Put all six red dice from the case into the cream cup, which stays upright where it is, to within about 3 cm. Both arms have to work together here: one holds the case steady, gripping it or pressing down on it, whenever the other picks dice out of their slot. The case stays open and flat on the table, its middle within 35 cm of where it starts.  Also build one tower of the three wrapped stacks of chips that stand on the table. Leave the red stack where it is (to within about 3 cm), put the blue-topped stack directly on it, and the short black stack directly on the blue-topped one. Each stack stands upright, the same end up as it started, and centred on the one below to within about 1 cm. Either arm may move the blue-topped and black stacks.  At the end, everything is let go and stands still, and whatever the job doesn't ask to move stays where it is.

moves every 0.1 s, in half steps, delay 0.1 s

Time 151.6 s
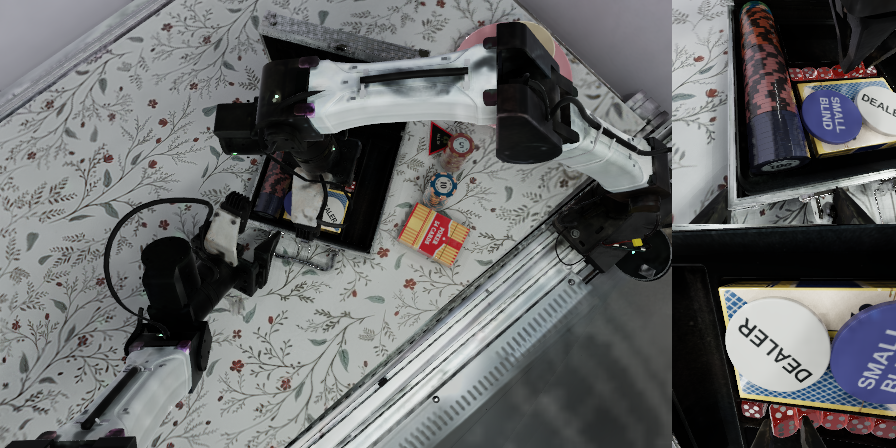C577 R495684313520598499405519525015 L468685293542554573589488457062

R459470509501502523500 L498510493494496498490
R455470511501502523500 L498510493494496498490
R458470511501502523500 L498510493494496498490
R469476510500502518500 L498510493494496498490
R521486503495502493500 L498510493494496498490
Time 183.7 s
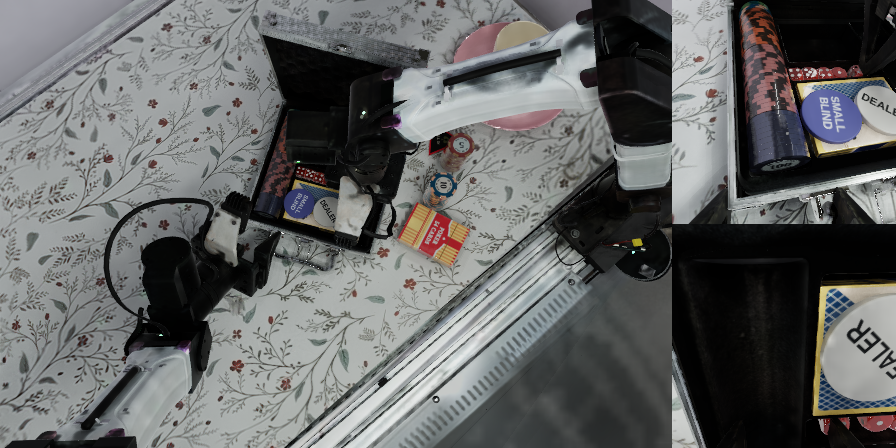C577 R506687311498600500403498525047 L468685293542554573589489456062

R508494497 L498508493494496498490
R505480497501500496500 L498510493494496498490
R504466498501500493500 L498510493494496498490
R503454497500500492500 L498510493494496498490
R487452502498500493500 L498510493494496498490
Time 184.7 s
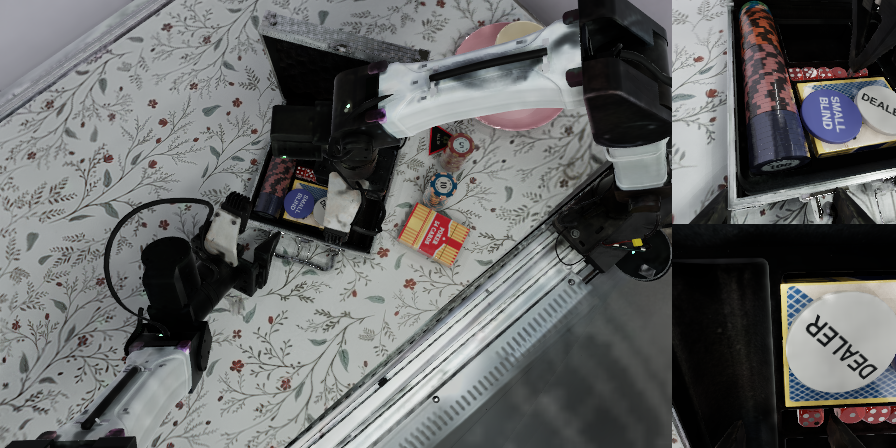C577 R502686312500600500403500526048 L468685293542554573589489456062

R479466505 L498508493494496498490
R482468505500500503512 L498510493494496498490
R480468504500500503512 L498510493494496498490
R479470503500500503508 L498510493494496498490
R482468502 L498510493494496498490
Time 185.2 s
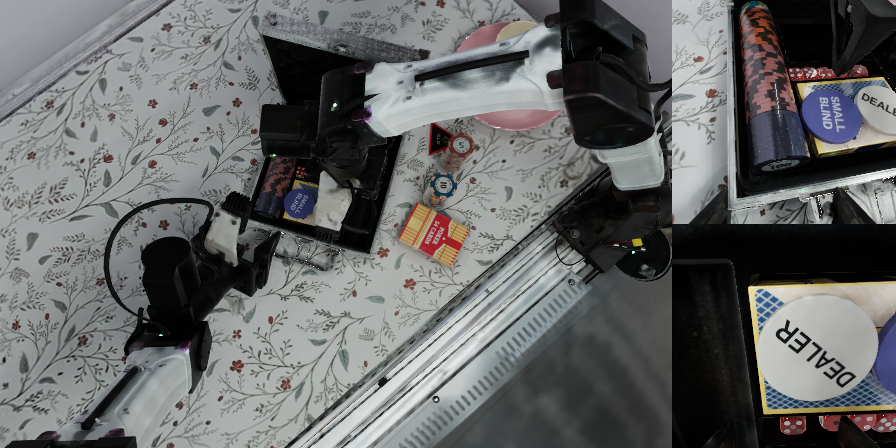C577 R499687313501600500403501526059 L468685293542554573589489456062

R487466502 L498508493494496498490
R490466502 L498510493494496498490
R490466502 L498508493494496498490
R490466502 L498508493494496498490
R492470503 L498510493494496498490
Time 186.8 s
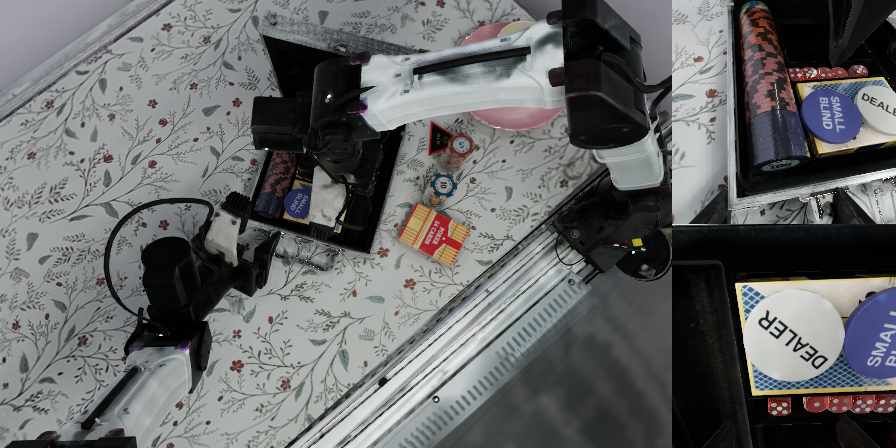C577 R498683313501600500403501526059 L468685293542554573589489456062

L498508493494496498490
L498508493494496498490
L498510493494496498490
R500508497 L498510493494496498490
R500512497 L498508493494496498490
R501516496 L498510493494496498490
R502520494 L498508493494496498490
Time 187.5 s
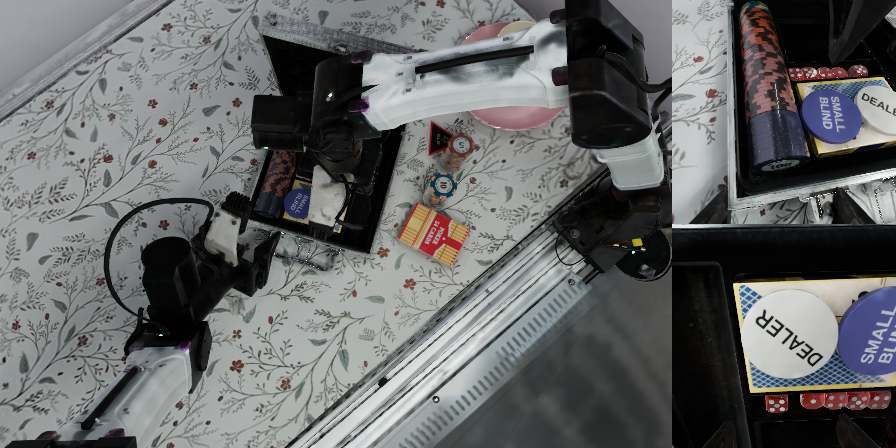C577 R497682313499600500403499526059 L468685293542554573589489456062

R505522494 L498508493494496498490
R511524494 L498510493494496498490
R512528495 L498510493494496498490
R515532495 L498508493494496498490
R512532495 L498508493494496498490
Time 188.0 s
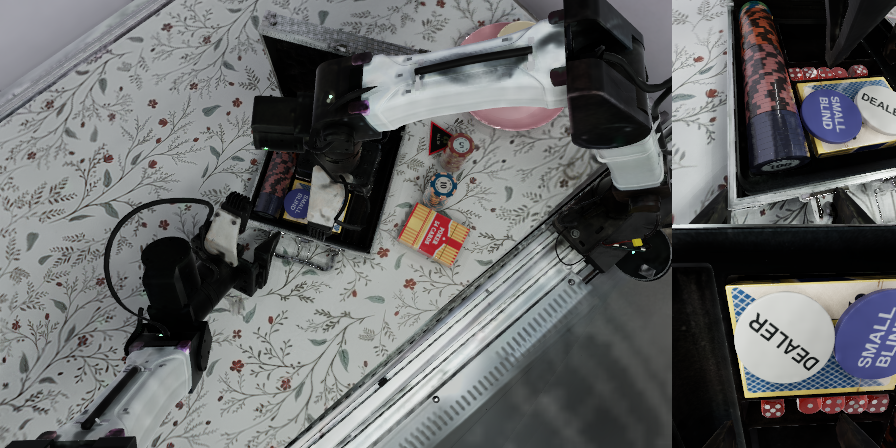C577 R497683313499600500403498526059 L468685293542554573589489456062

R512536495 L498510493493496496490
R512530495 L498510493494496498490
R512528495 L498508493494496498490
R512524495 L498508493494496498490
R512522495 L498510493494496498490
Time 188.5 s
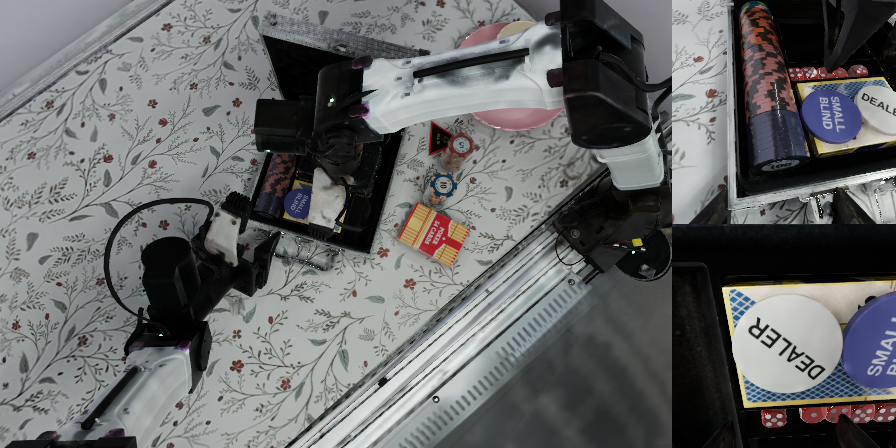C577 R497685313498600500403498526059 L468685293542554573589489456062

R512522495 L498510493493496496490
R512522495 L498508493494496498490
R512520495 L498508493494496498490
R510518498 L498510493494496498490
R507514498 L498510493494496498490
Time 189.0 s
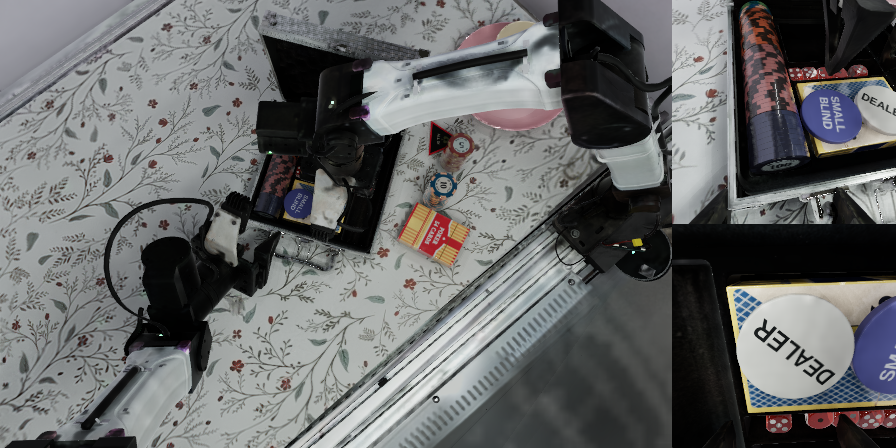C577 R498686313499600500403499526059 L468685293542554573589489456062

R503510500 L498508493494496498490
R503508500 L498508493494496498490
R503508500 L498510493494496498490
R503508500 L498510493494496498490
R503508500 L498510493494496498490
R503508500 L498510493493496496490
R503506500 L498510493493496496490
R503506500 L498508493494496498490
R503506500 L498508493494496498490
R503506500 L498510493493496496490
R503506500 L498510493493496496490
R503506500 L498508493494496498490
R503506500 L498508493494496498490
R503506500 L498508493494496498490
R503506500500500500485 L498508493494496498490
R503506500500500500485 L498510493493496496490
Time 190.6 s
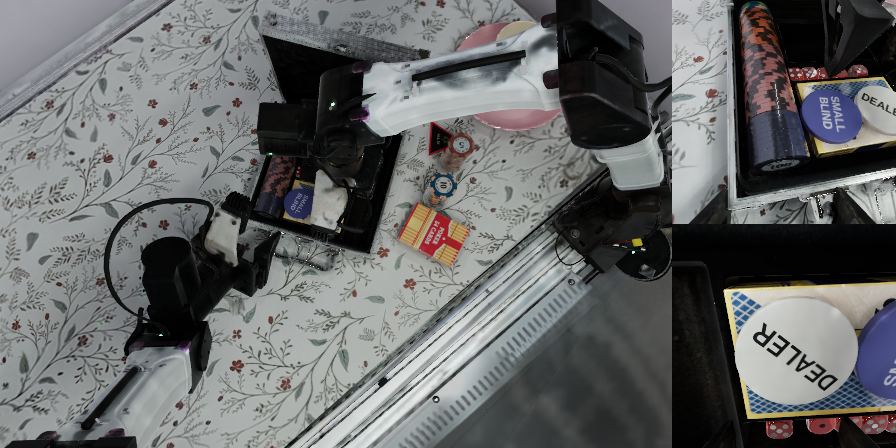C577 R497687313499600500404498526057 L468685293542554573589489456062

R505506497500498497490 L498508493493496496490
R501508499 L498508493494496498490
R500494500 L498510493494496498490
R500482500 L498510493494496498490
R497468500 L498510493494496498490
R494456500 L498508493494496498490
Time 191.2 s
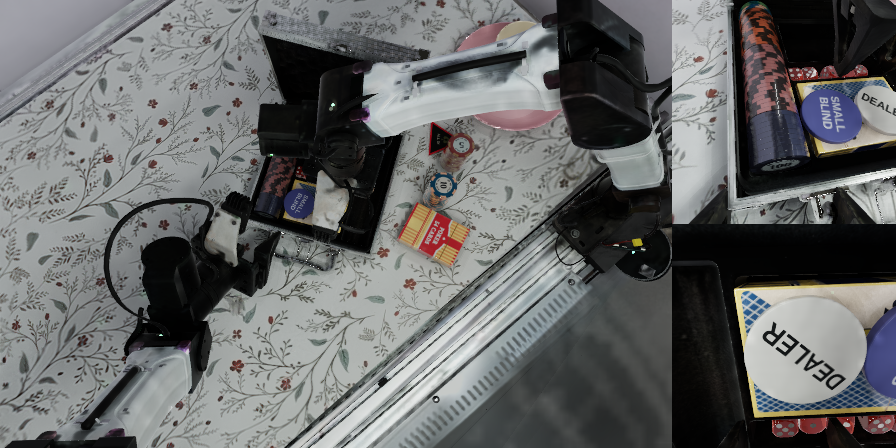C577 R498687313500600500404500526045 L468685293542554573589489456062

R493454502 L498508493494496498490
R490452502 L498508493494496498490
R487456502499498504500 L498510493493496496490
R482460502 L498508493494496498490
R480468501499498507491 L498510493494496498490
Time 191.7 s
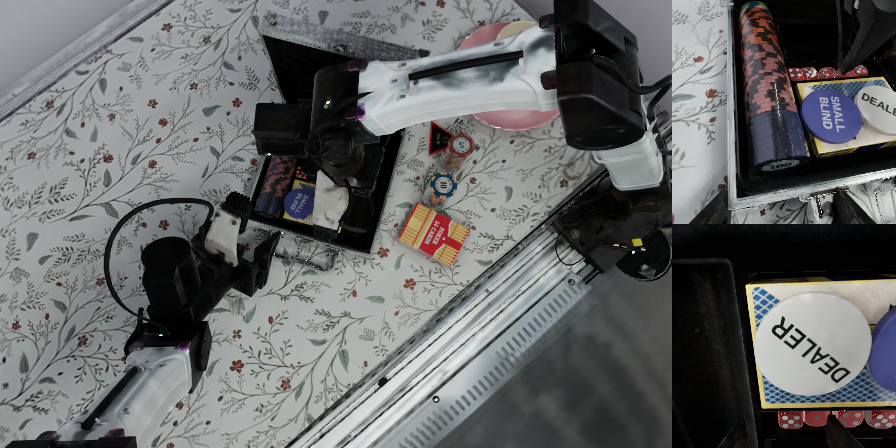C577 R499686313504600500404504526045 L468685293542554573589489456062

R482474500499498507491 L498508493494496498490
R482472500500498508493 L498508493494496498490
R480468501499498510500 L498510493494496498490
R480468501499498510500 L498510493494496498490
R479468503499498510500 L498510493494496498490
R480468501501498511500 L498508493494496498490
R479468500501498511500 L498508493494496498490
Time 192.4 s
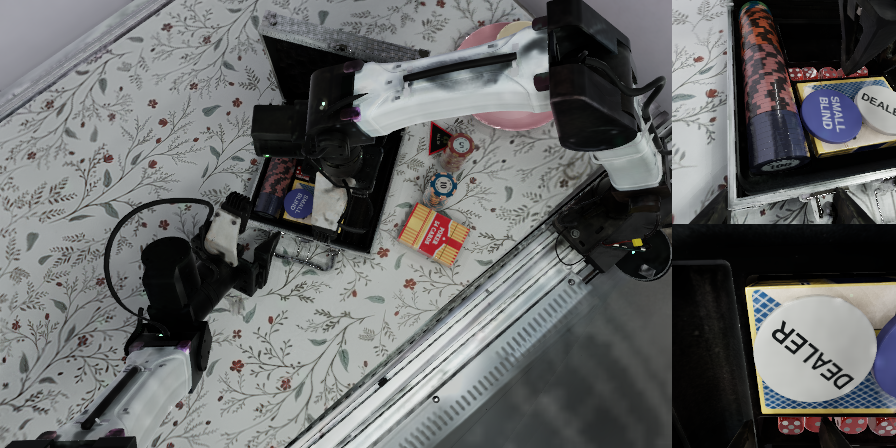C577 R499686313506600500404505526036 L468685293542554573589489456062

R479468500501498511500 L498508493494496498490
R480470501501498511500 L498510493493496496490
R482474502501498511500 L498510493493496496490
R494484500 L498508493494496498490
R497486500 L498510493493496496490
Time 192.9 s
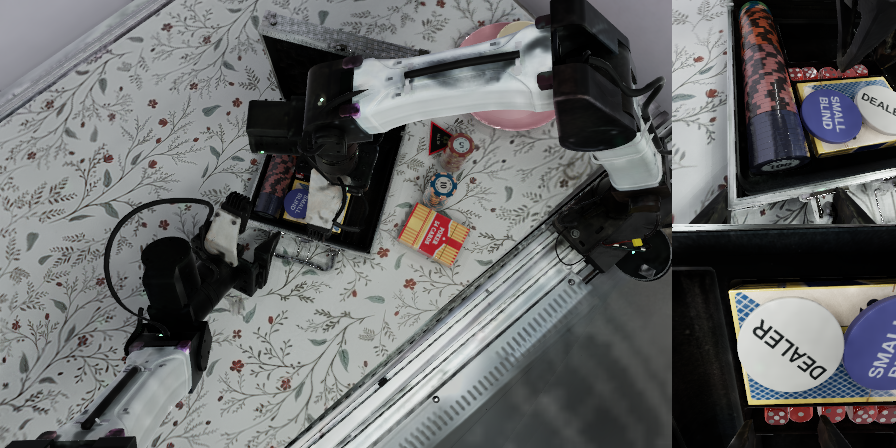C577 R497685313503600500404503526036 L468685293542554573589489456062

R500486500 L498510493494496498490
R500488500 L498508493494496498490
R503494500 L498508493494496498490
R506502500 L498508493494496498490
R506508500 L498508493493496496490
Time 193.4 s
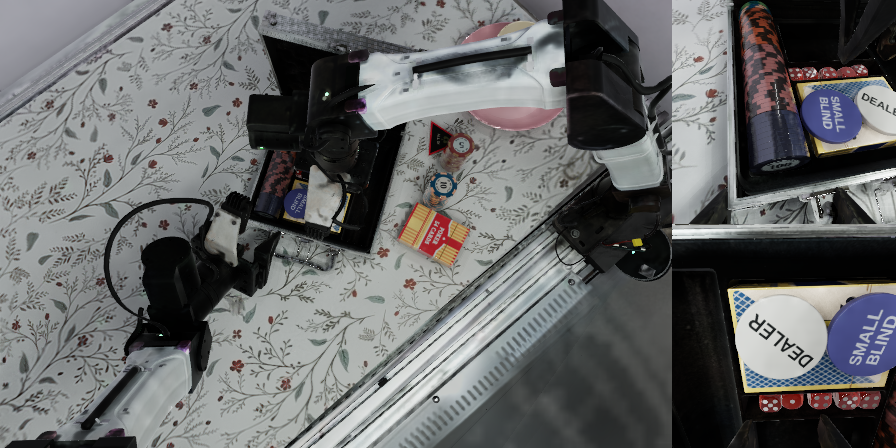C577 R496682313499600500403499525036 L468685293542554573589489456062

R506510500 L498510493493496496490
R507508498 L498510493494496498490
R506508500 L498510493494496498490
R506508500 L498508493494496498490
R503506500 L498508493493496496490
R503504500 L498508493493496496490
L498508493494496498490
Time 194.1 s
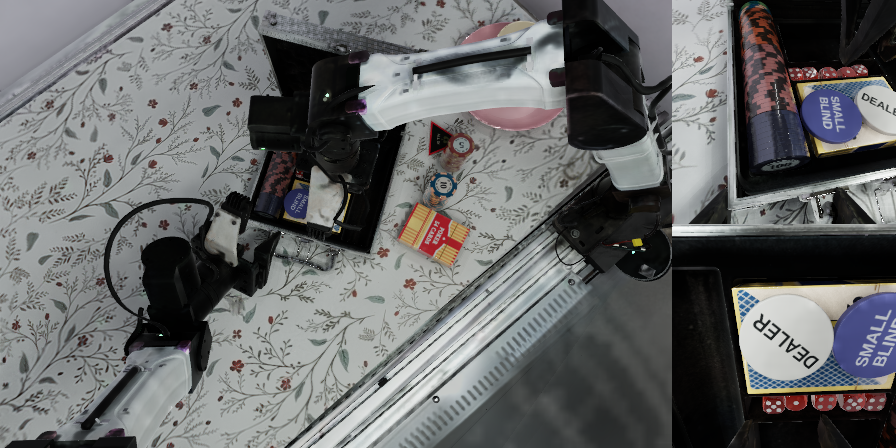C577 R497682313500600500403500525036 L468685293542554573589489456062

L498508493494496498490
L498510493493496496490
R500508503500502500531 L498508493493496496490
R499512504500502500531 L498508493494496498490
R499518507500502500522 L498508493494496498490
R498518506500500503500 L498510493493496496490
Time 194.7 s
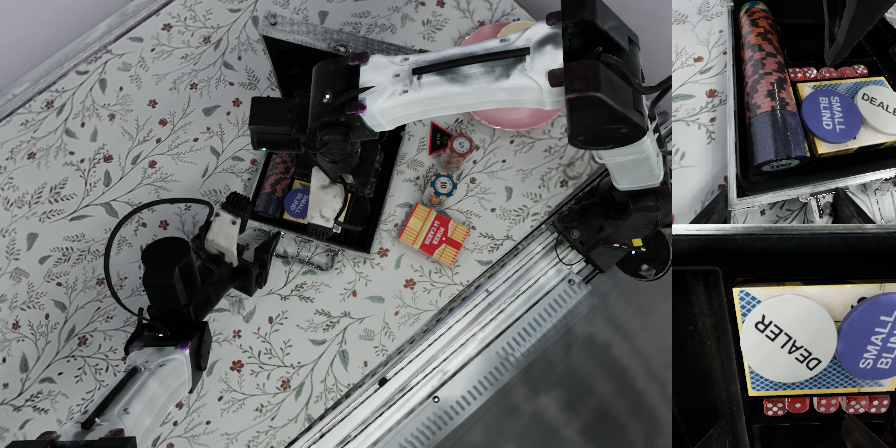C577 R497683313500600500403500525066 L468685293542554573589489456062

R498518506 L498510493493496496490
R498516506 L498508493494496498490
R495512506 L498508493494496498490
R495514506 L498508493493496496490
R498518506 L498510493493496496490
